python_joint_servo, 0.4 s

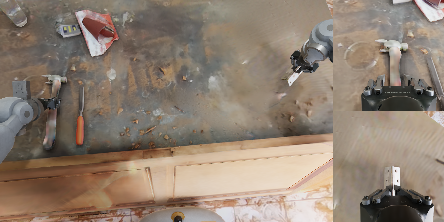R joints 0 36 -47 70 148 -24 70, 582 -470 62, 19 -18 -97, -74 -67 -2, 7. L joints 16 -19 49 -84 -92 32 -13, 573 436 16, 53 -4 -84, -7 -100 0, 47. Camera 106 58 973, 37 -4 -93, -10 -100 0
right.servo_j([-0.005, 0.627, -0.826, 1.224, 2.580, -0.411, 1.217])
right.gripper.move(0.007)
left.servo_j([0.275, -0.333, 0.847, -1.459, -1.612, 0.554, -0.228])
left.gripper.move(0.047)

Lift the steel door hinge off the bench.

right.servo_j([-0.043, 0.530, -0.802, 1.395, 2.582, -0.403, 1.092])
right.gripper.move(0.000)
left.servo_j([0.235, -0.254, 0.812, -1.555, -1.662, 0.604, -0.215])
left.gripper.move(0.048)
